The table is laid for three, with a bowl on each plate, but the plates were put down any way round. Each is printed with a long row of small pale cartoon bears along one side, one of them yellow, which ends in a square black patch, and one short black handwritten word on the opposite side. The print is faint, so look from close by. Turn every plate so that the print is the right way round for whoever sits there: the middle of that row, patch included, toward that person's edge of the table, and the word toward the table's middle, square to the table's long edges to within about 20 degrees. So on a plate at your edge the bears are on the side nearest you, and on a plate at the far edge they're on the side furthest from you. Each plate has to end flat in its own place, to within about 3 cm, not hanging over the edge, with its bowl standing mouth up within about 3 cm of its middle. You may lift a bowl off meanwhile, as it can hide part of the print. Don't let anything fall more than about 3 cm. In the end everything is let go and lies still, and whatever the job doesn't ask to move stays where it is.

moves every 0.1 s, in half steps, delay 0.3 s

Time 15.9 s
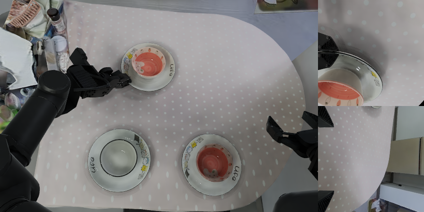C570 R613675311489558581599497516108e646661191 L491715350551578537564437545005e447628257

L488504505498524498496
L493496509498516500496
L495502508500506500496
L500508506e521502512
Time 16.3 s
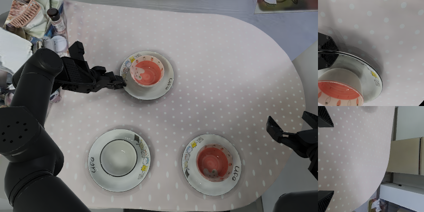C570 R613675311489558581599497516108e646661191 L488717348559578523572437529005e457625270

L500506500500498500516
L500504500500498502516
L495496488498492500525
L490492475498484500517e416518427
